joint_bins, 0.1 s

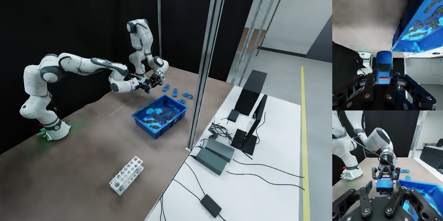R joints 42 26 17 -100 98 153 -123, 391 176 297, -2 91 -41, 100 2 -1, 78. L joints -4 -4 -13 -148 -91 116 -39, 392 194 254, 1 -94 -35, 100 1 0, 50. Camera 1220 -664 1020, -43 61 -67, 82 58 0

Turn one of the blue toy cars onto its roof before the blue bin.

128 128 128 128 127 127 128 111 128 128 128 128 128 128 128 28
